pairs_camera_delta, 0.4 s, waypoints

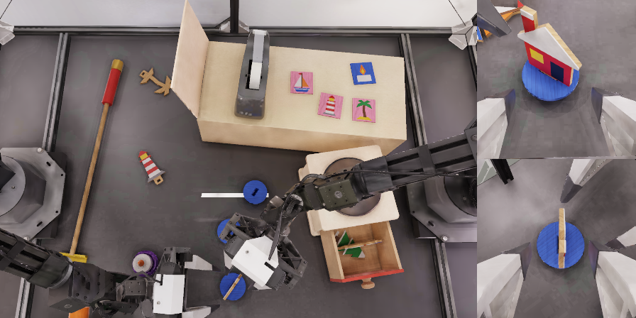R 10 207 666, -42 76 50, -82 -55 16, 44. L -47 251 711, 83 17 52, -2 96 -28, 60. Camera 795, 1 -30 -95

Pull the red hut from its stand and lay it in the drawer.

R: position x=-20 y=+35 z=+27 rotation rx=+0.2 ry=+0.2 rz=-0.5 grip=+1 | L: position x=+36 y=+6 z=+23 rotation rx=+0.1 ry=+0.0 rz=-0.1 grip=+1
